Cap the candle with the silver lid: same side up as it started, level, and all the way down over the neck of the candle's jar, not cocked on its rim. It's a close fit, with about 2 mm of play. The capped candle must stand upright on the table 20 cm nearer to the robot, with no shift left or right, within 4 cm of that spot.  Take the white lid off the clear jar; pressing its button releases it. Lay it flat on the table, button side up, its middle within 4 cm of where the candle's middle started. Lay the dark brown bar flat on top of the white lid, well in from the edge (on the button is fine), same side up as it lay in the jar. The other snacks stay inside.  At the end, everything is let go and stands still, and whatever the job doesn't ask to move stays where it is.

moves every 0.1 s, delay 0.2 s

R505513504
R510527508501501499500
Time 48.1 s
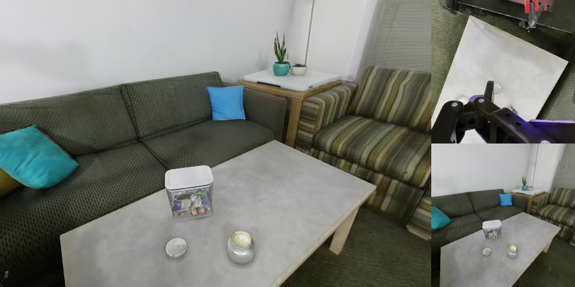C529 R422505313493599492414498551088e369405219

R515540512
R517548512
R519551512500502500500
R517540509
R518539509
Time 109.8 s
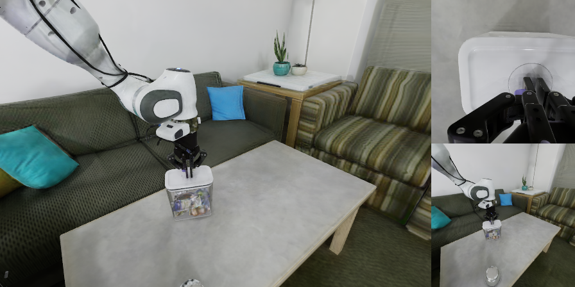C529 R476613399499600501598501518010e413477327

hold
hold
hold
hold
R499502500
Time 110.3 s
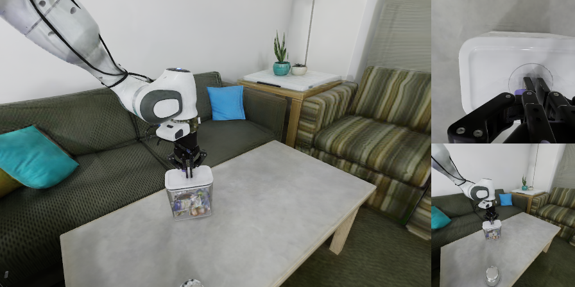C529 R476613399499600501598501519010e413477327

R499506499
R499509499
R500512499
R501512499
R501515499
R502517499
R502518500
R502517500
R502517500
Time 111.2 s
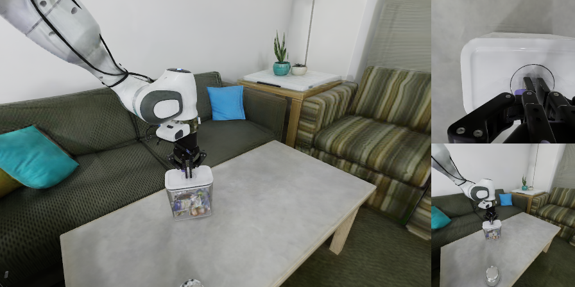C529 R475613399498600501598502518010e413477327

R502517500
R502517500
R502517500
R502516500
R502516500
R502516500
R502522500
R502527500
R502527500
R502527500
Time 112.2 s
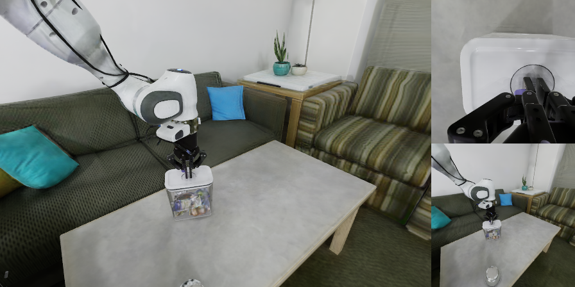C529 R475614399498600501598502518010e414478327

R502527499
R502527499
R502517499
R502508499
R501498499
R501488499
R501489499
R501489498
R501491497
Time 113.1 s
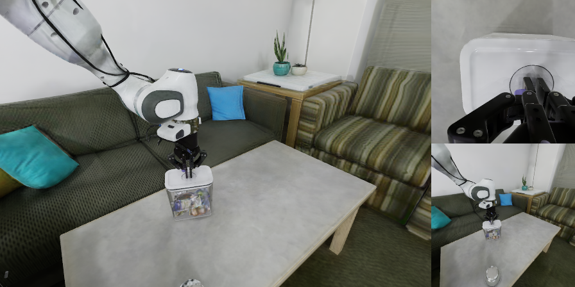C529 R475613400497600501598503519010e414478327

R500493497
R500495497499500498540
R500495497499500498540
R500496497499500498540
R501497498499500498540
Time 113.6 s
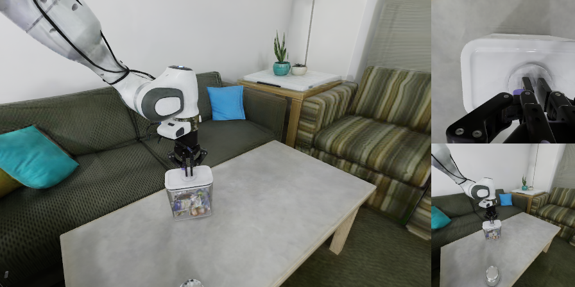C529 R475612400497600501598503519018e414476327

R502498499500500498540
R502499500500501499533
R502499500500501499524
R501500500500501500515
R501500501500501500506
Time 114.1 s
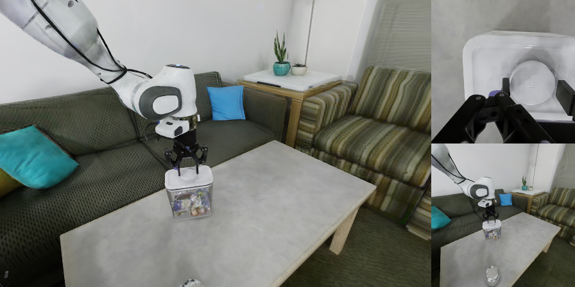C529 R475611399499600500598501519061e413475327

hold
hold
hold
hold
hold
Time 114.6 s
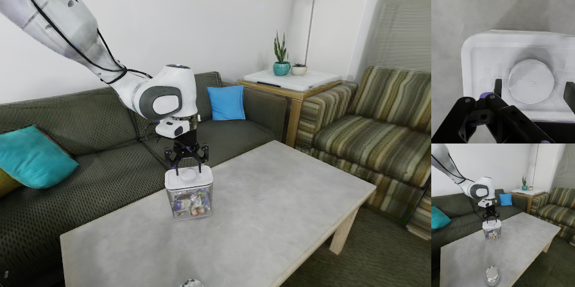C529 R476611399499600500598501519072e413475327

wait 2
R499503502
R499506502
R499508502
R500508502
R500508501
R500508502
R500508502
R500507502
R500507502
R500507502
R500505502
R501503502
